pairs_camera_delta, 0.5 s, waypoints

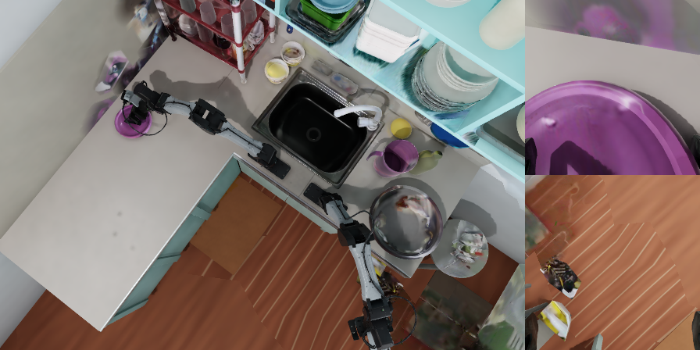R 393 580 1383, 11 62 78, -98 21 -3, 98. L -609 -287 1704, -85 20 49, 7 -87 48, 97. Camera 1656, 0 -18 -98

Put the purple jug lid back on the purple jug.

R: position x=+0 y=+0 z=+0 rotation rx=+0.0 ry=+0.0 rz=-0.1 grip=+1 | L: position x=+11 y=+87 z=-20 rotation rx=-0.1 ry=-1.4 rz=-7.4 grip=+1
